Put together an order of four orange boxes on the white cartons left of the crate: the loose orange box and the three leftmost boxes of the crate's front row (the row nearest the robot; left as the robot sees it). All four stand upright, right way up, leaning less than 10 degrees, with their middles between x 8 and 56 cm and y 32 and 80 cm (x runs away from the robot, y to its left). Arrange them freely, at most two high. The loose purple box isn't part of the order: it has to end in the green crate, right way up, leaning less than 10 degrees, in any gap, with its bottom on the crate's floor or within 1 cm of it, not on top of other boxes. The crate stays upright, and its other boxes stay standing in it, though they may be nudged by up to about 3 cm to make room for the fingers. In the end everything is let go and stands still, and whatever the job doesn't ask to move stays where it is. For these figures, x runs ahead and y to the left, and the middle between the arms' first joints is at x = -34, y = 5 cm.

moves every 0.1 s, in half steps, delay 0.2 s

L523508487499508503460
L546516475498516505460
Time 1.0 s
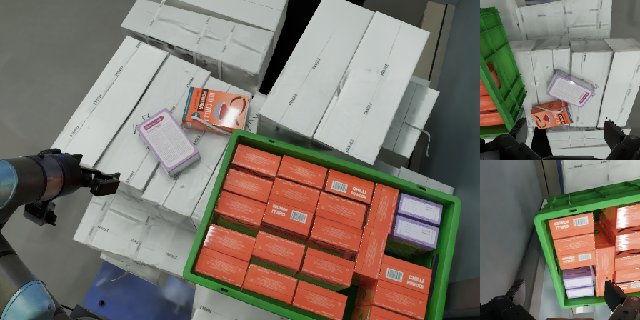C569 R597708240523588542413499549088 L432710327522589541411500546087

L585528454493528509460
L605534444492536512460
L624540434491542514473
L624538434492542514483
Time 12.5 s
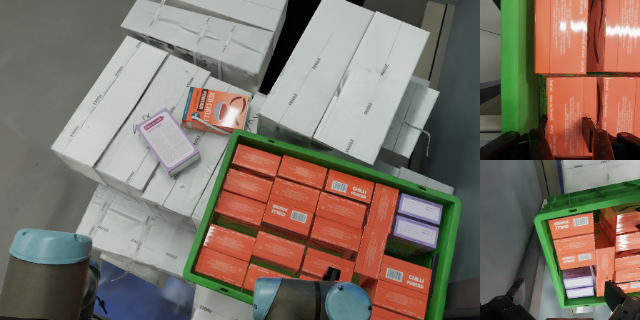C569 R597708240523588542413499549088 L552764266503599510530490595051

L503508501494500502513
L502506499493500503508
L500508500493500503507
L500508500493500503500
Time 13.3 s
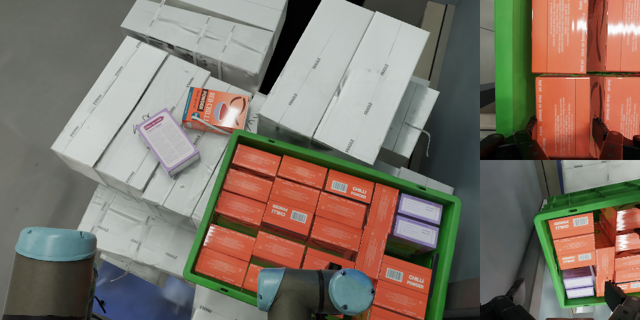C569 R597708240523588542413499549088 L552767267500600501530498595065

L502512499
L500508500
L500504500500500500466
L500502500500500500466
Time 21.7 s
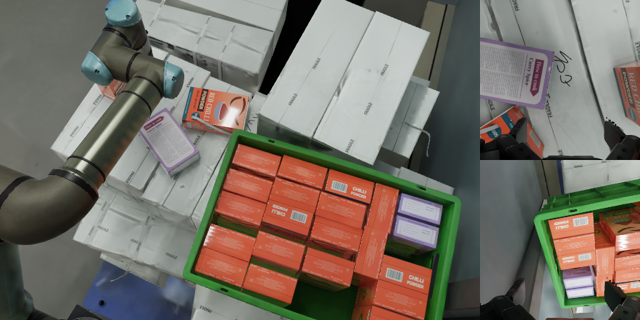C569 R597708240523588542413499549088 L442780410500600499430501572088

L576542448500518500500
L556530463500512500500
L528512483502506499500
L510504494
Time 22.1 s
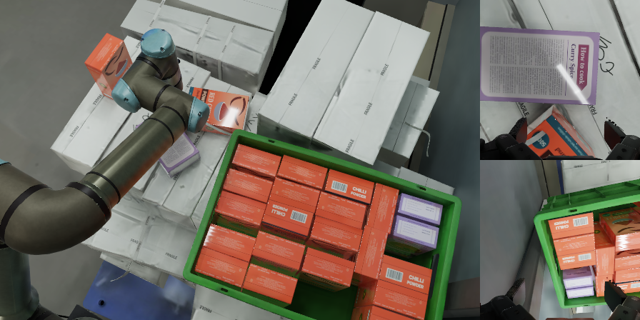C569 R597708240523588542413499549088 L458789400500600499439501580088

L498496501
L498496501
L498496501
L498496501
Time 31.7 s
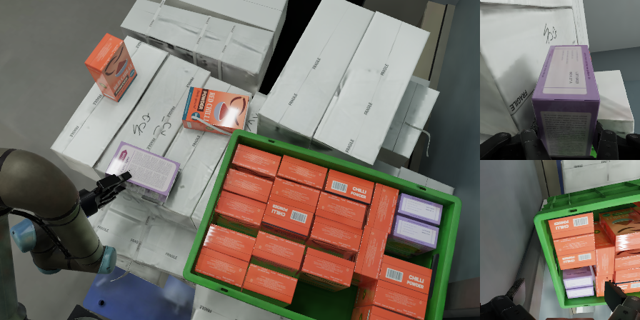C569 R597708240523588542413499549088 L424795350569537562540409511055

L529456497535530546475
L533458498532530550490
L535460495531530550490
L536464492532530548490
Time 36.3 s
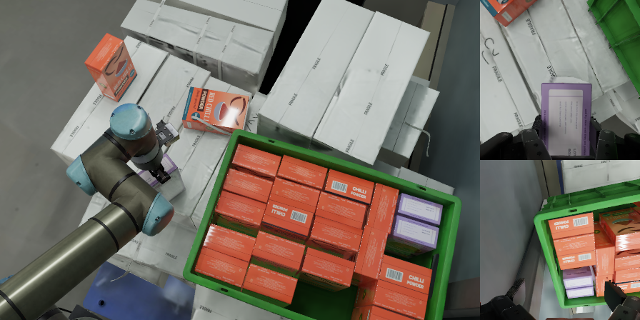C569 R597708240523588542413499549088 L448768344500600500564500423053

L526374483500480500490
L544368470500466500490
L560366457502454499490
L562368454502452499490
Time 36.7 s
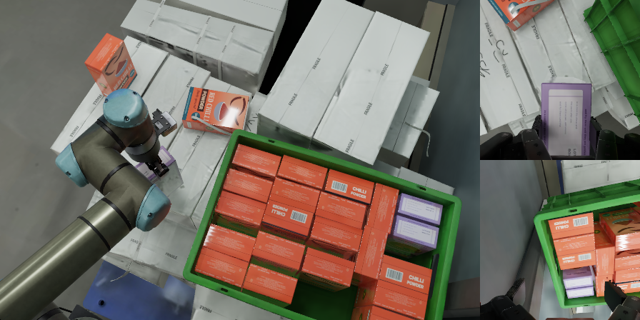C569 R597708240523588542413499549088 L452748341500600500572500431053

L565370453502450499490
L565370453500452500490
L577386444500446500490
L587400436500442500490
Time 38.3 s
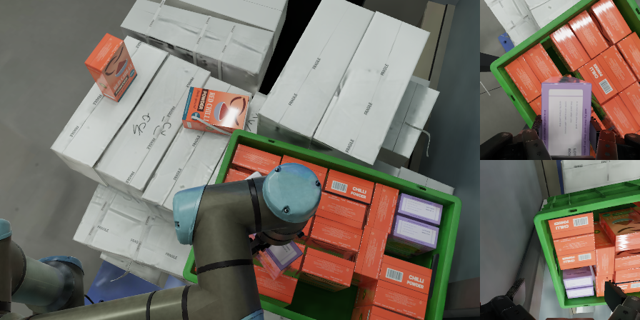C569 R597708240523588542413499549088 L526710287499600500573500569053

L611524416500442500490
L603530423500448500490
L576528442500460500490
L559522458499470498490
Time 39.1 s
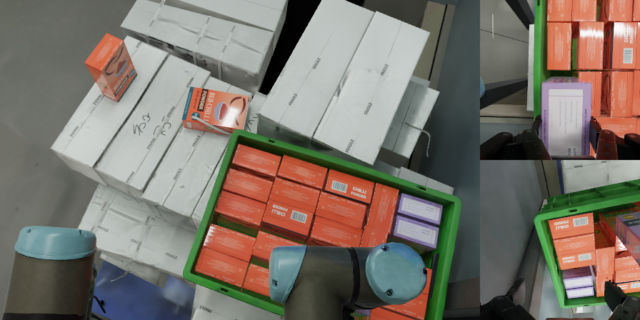C569 R597708240523588542413499549088 L553717266500600500531500595053

L500516500
L500534500
L500556500
L500562500
L500578500
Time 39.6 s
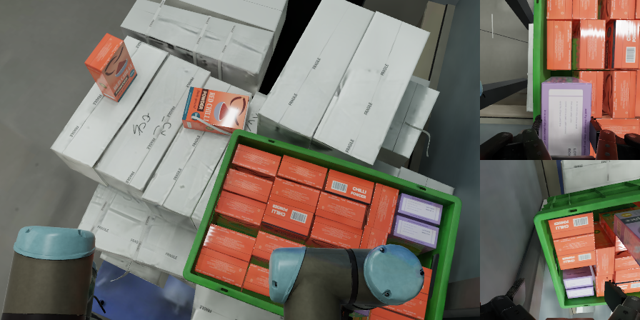C569 R597708240523588542413499549088 L553722266500600500531500595053

L500588500
L497602499
L497606499
L497606499
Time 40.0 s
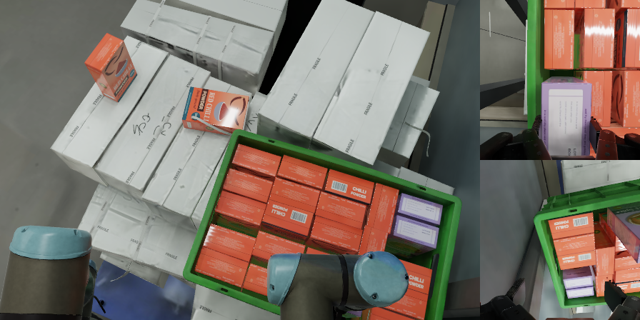C569 R597708240523588542413499549088 L553738266500600500531500595053

L500600500
L500586500
L500570500
L500552500
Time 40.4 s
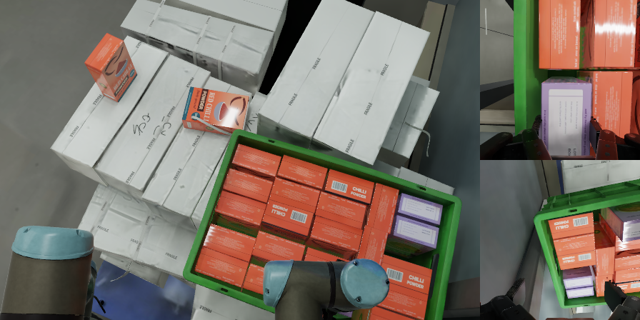C569 R597708240523588542413499549088 L553757266500600500531500595053

L500546500
L500536500
L500532500
L500518500500500500514
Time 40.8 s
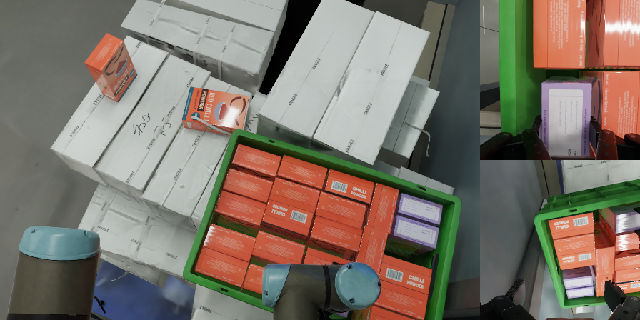C569 R597708240523588542413499549088 L553766266500600500531500595053

L500510500500500500511
L500502500500500500511
L500502500501500502505
hold
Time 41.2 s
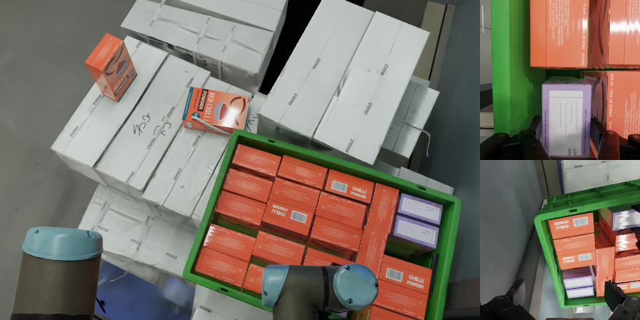C569 R597708240523588542413499549088 L553767266500600500531500595065

hold
hold
hold
L498472501
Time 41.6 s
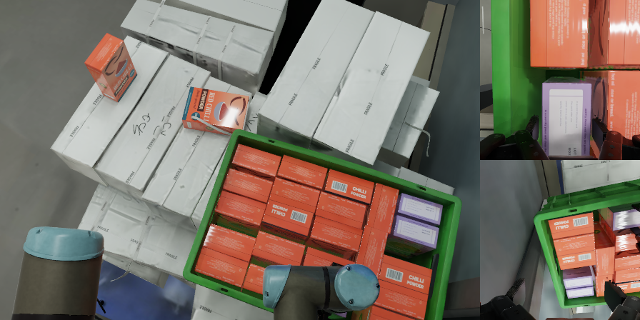C569 R597708240523588542413499549088 L553767266499600500531500595064

L498444501
L478420504497500499467
L456420509496500500467
L405442516492500501467
L369466523491500504482
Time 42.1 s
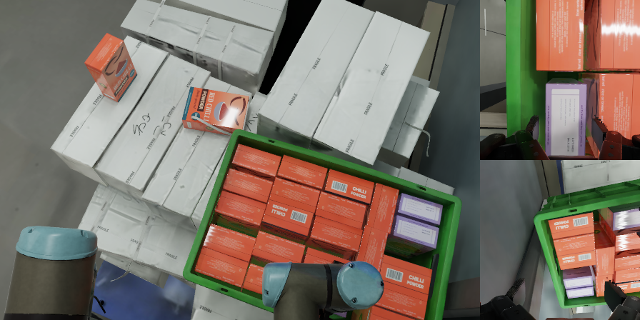C569 R597708240523588542413499549088 L550756267499600499531501595048

L355484525488500503500
L368488524488500503500
L420516514493500503500
L462538508
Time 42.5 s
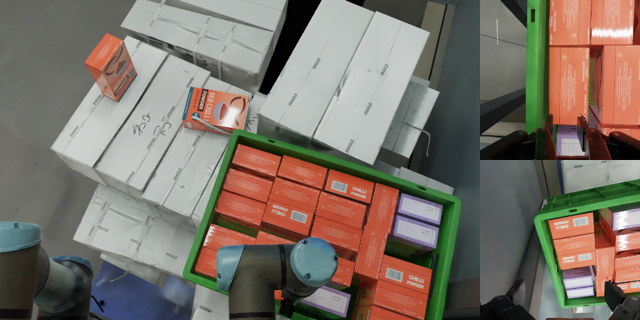C569 R597708240523588542413499549088 L524752271497600491531509595030

L496536501
L498514501
hold
hold
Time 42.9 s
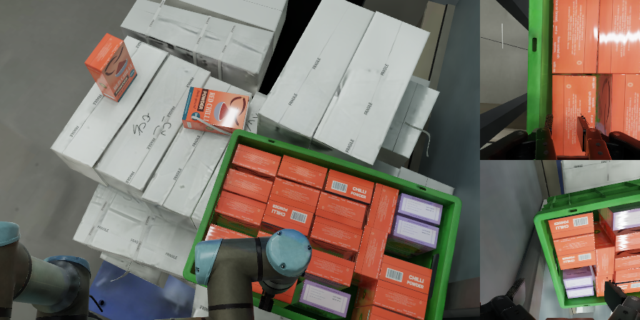C569 R597708240523588542413499549088 L521757271496600491531510595030

L501504502
L501508502
L501516502
L501520502
L501522502
L500520500
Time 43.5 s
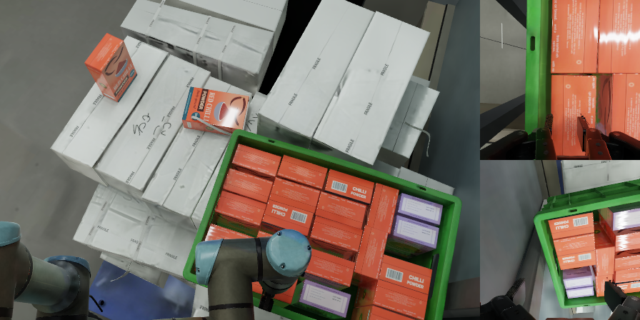C569 R597708240523588542413499549088 L521759272496600491531510595030

L498516501
L498512501
L500508500
L500506500
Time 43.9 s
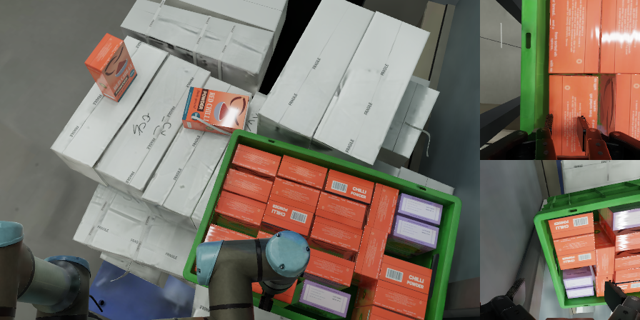C569 R597708240523588542413499549088 L521762272496600491531510595030

hold
hold
hold
hold
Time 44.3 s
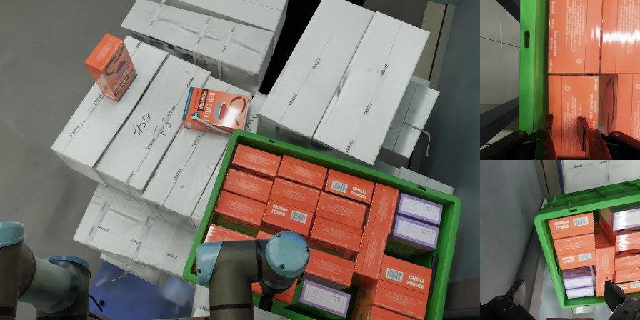C569 R597708240523588542413499549088 L522763272496600491531510595030

hold
L500502500
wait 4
L501502502
L499504503
L498504505500498500506
L497504508500498500506
L496504506500500500506
L496504506500500500507
L496504506501500502507
L496504506501500502507
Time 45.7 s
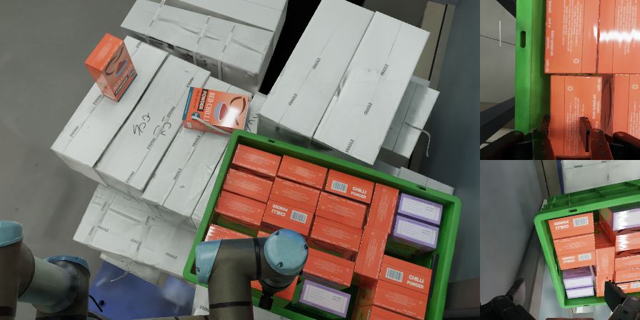C569 R597708240523588542413499549088 L522763273498600491530509595039

L498506505504500500500
L498506505508500499500
L498506505512500497500
L497506503512500497500
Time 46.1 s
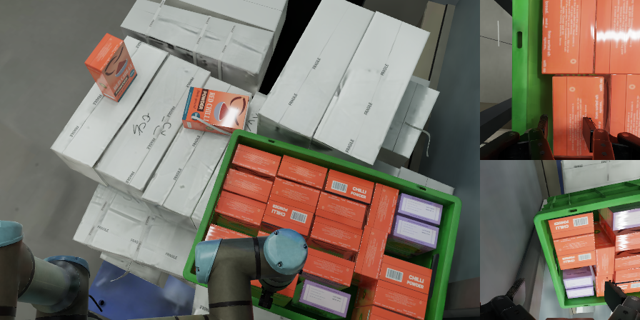C569 R597708240523588542413499549088 L522763274498600493531507595043

L497506503512500497500
L497506503512498497500
L498504505514500497500
L498500505516500496500
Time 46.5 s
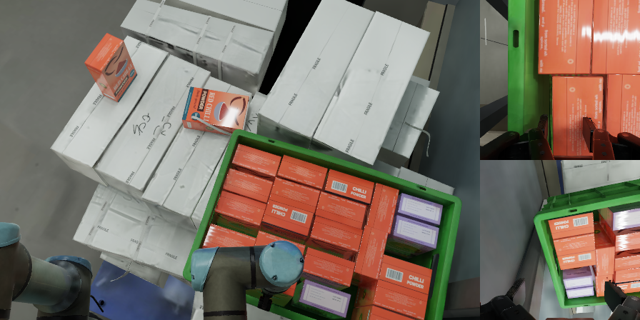C569 R597708240523588542413499549088 L522764275501600501531499595043

L497500503512500497500
hold
hold
L498498501
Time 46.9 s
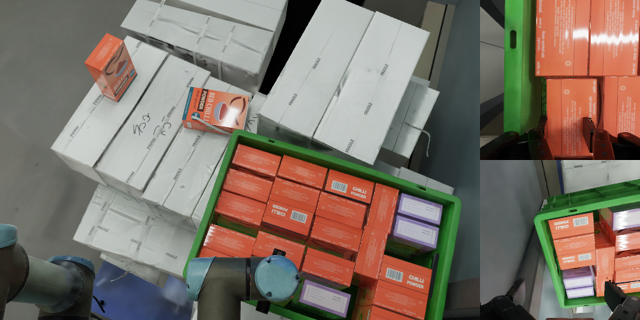C569 R597708240523588542413499549088 L522764275502600508530491595044

L500500500
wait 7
L503500503502500499500
L508498503506500498500
L507500506504500499508
L504502505500500500508
L502504506498500501514
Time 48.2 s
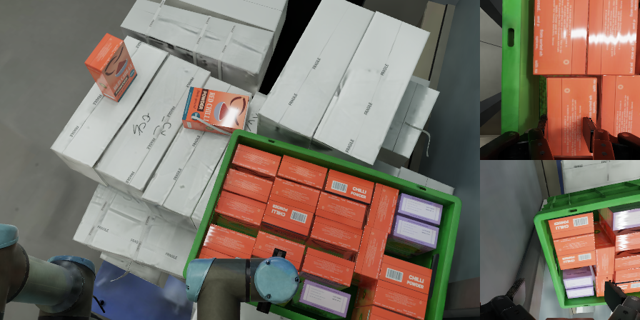C569 R597708240523588542413499549088 L523764276503599510530489595047

L502504506498500501507
L501504504496500501513
L501504502493500503507
L502504499493500503507
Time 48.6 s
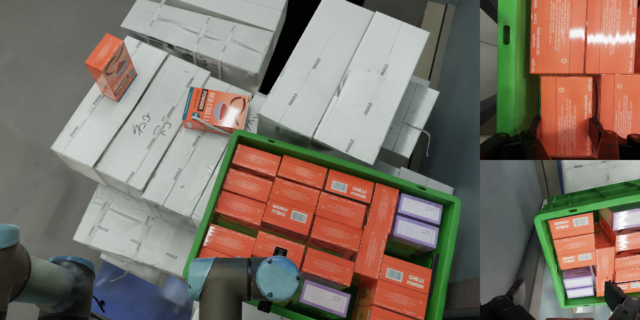C569 R597708240523588542413499549088 L523765277503600509530491595058

L500506500493500503500
L500508500492500501500
L500510500490502502500
L502510499493502503500
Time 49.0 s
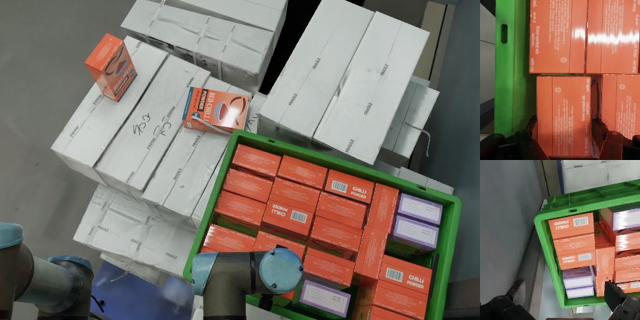C569 R597708240523588542413499549088 L523766276501600504530496595064

L500512500
L500508500
L501504502
L501502502500500500466
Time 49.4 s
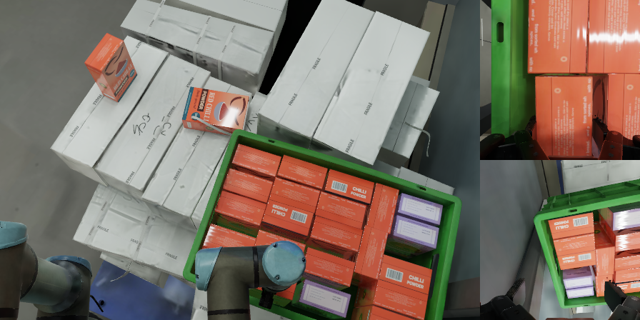C569 R597708240523588542413499549088 L523768276500600501531500595064

L501500502500500500466
L500500500499500498466
L498500501500500500471
L500500500500500500471
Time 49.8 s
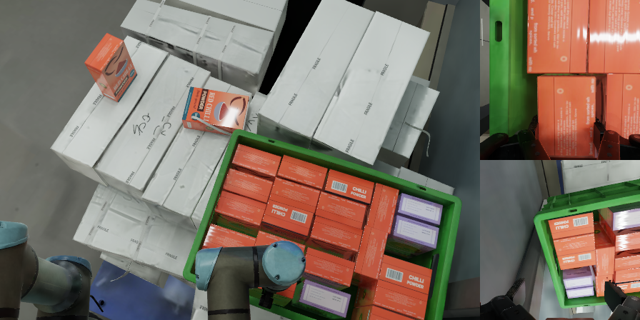C569 R597708240523588542413499549088 L523768276500600501531500595060

L499500503500500500471
hold
hold
hold
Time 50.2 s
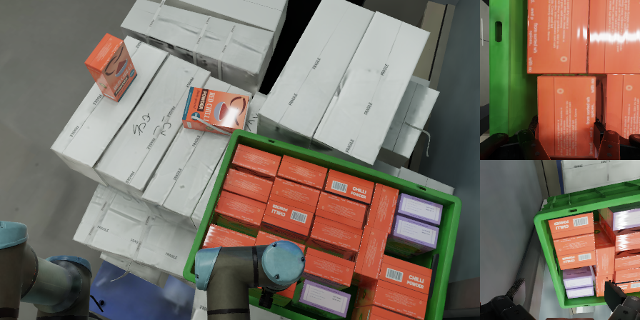C569 R597708240523588542413499549088 L523768276500600500531500595060

hold
L500482500
L500466500
L500420500
L500390500
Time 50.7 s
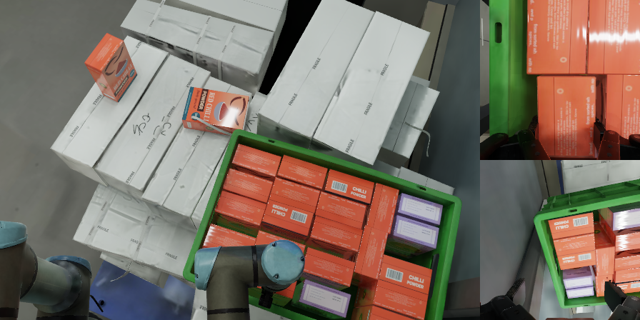C569 R597708240523588542413499549088 L523765276499600500531500595060

L502356499
L502348499
L502340499
L500340500
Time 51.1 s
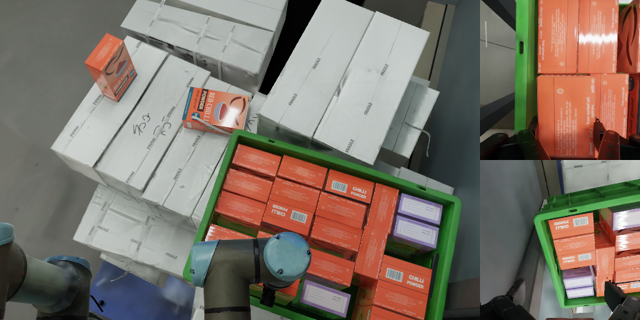C569 R597708240523588542413499549088 L523744276500600500531500595060

L489346511500496500490
L478352521500494500490
L439408558500482500490
L409456585499474498490
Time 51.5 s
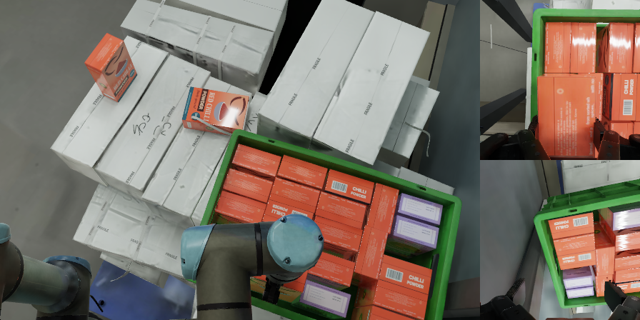C569 R597708240523588542413499549088 L521715278499600500529500596060

L383494608500466500490
L385492607500466500490
L385494607500466500490
L385492607499466498490
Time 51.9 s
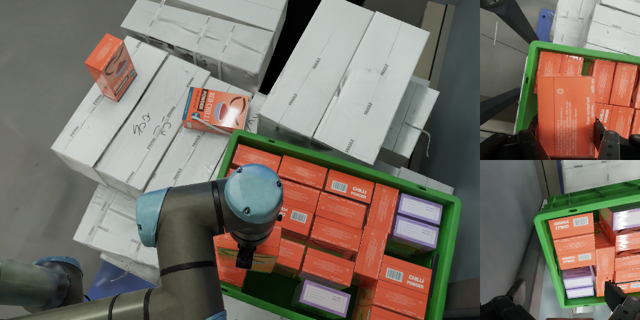C569 R597708240523588542413499549088 L503710296499600500511500599060

L385494607499468498490
L385496607500468500490
L385508607500468500490
L387516607500466500490
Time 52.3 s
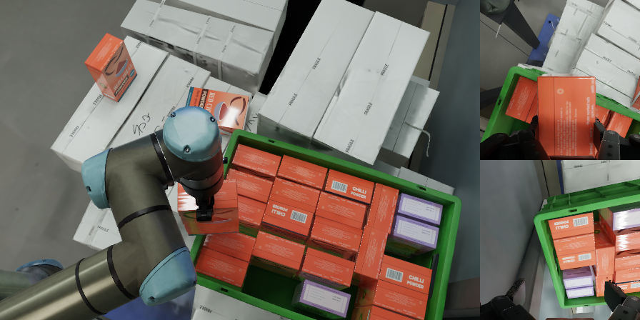C569 R597708240523588542413499549088 L482709316500600500490500599060

L388532604500468500490
L392542603500468500490
L393554600500470500490
L395558599500470500490
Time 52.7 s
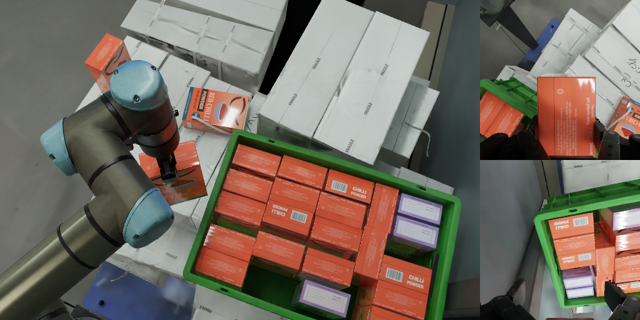C569 R597708240523588542413499549088 L462714335499600500469500595060

L397560599500470500490
L395560599500470500490
L395560599500470500490
L395560599500470500490
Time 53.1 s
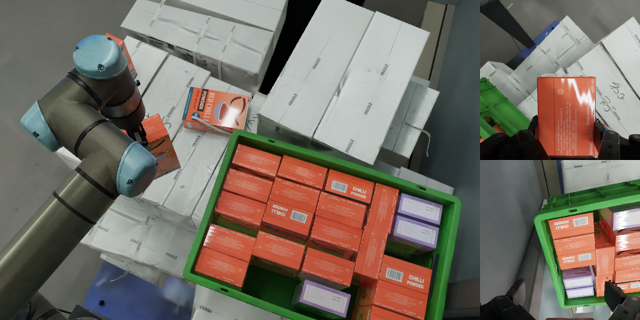C569 R597708240523588542413499549088 L442725354499600500451500587060

L396560601500470500490
L396558601502470499490
L396558601502470499490
L395558599500470500490
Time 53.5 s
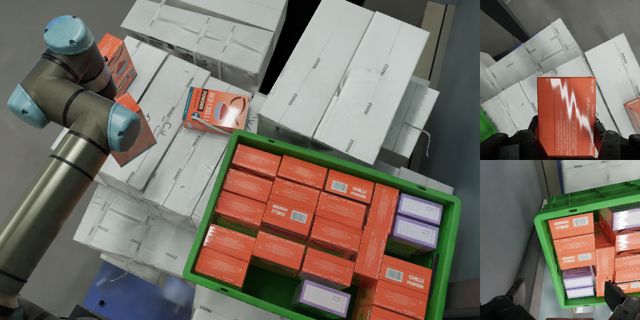C569 R597708240523588542413499549088 L423737372499600500435500576060

L396558601500468500490
L396558601500468500490
L396558601502468499490
L395558599500470500490
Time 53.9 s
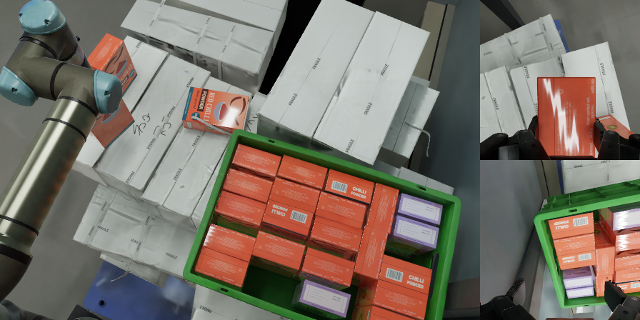C569 R597708240523588542413499549088 L404748390499600500421500562060

L414566583500476500490
L432572568500480500490
L466570535500490500490
L484562515
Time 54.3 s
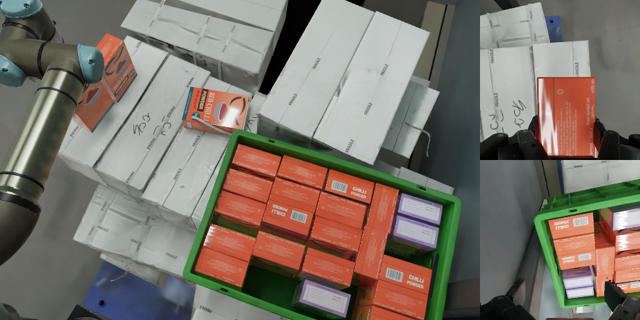C569 R597708240523588542413499549088 L386762407499600500412500548060

L502548499
L502538499
L503518501502500499521
L502508499502500499521
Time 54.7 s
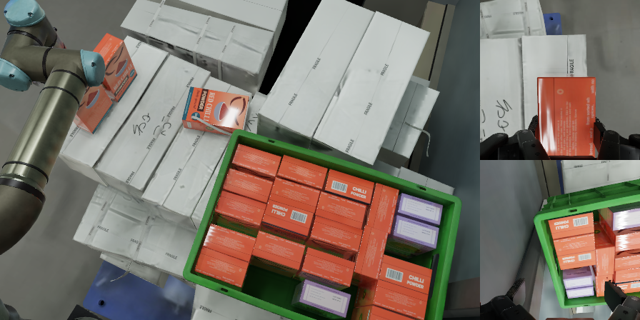C569 R597708240523588542413499549088 L385770408499600499412500547060

L501500502500500500521
L500496500499500498515
hold
hold
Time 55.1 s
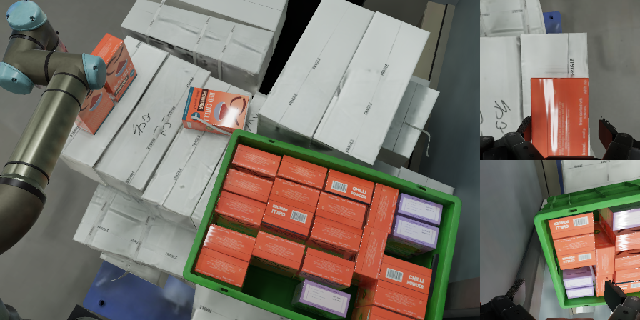C569 R597708240523588542413499549088 L385771408499600500412500547080

hold
hold
L504472500
L506446500
L556448510500496500507
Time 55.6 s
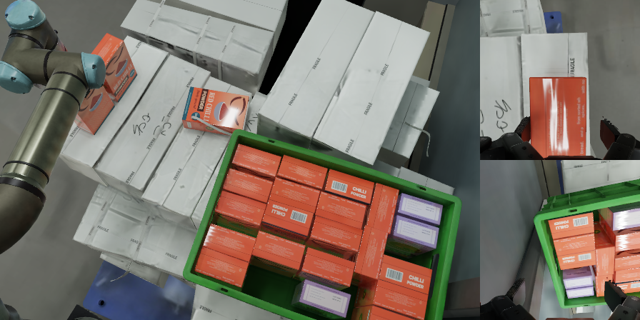C569 R597708240523588542413499549088 L385770408500600499412500547080

L602472520500490500507
L639498527500488500507
L641508526500486500500
L644520527500488500500
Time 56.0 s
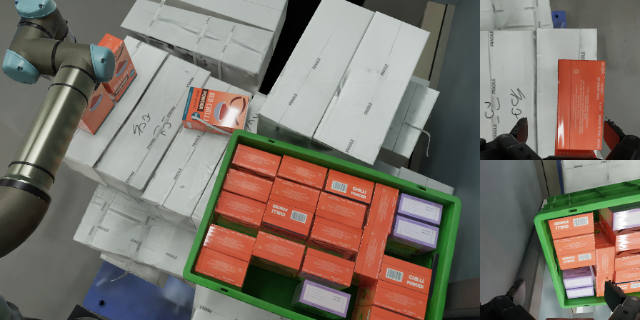C569 R597708240523588542413499549088 L400763411500600500409500542087

L644524527500488500500
L642534528500488500500
L639540527500486500500
L638546528500486500500
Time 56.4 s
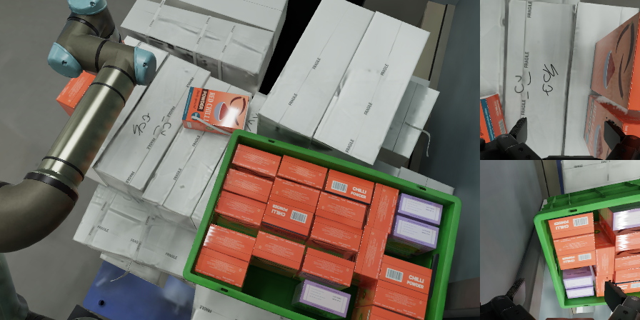C569 R597708240523588542413499549088 L429768416500600500406500534087

L637546526500488500500
L637546526500488500500
L639548525500488500500
L639548527498488501500
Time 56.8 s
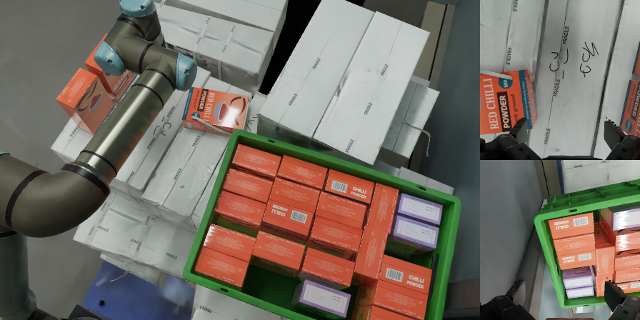C569 R597708240523588542413499549088 L452775420500600500404500528087

L639548525498488501500
L628544525500488500500
L618542520500490500500
L588532517500492500500
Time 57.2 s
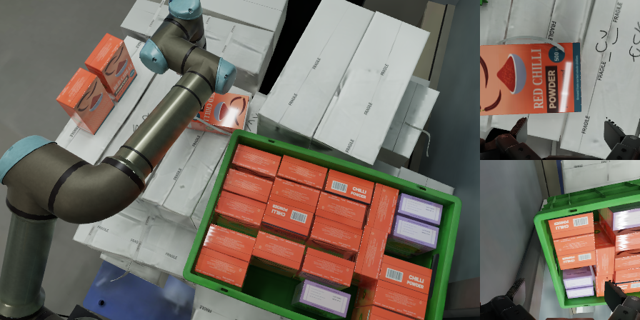C569 R597708240523588542413499549088 L477783425500600500402500520087

L567526512
L530514505
L513508501
hold
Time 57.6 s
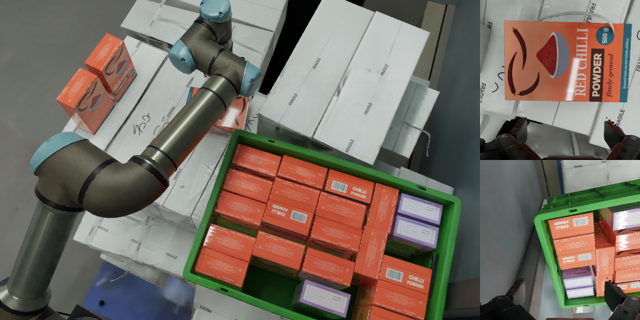C569 R597708240523588542413499549088 L490788428500600500401500517087

hold
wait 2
L504526500
L506554500
L506576498
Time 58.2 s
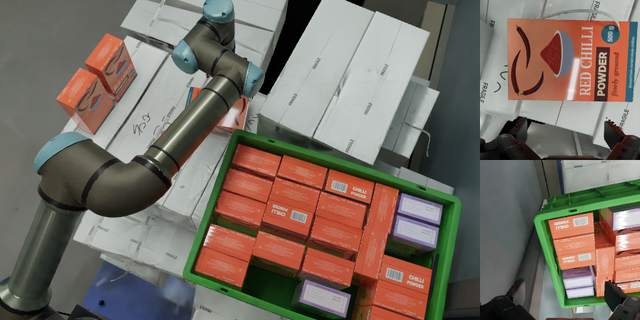C569 R597708240523588542413499549088 L490790428500600500401500516087

L506578498498502501500
L503572497
L503570497
L500548485500508500500
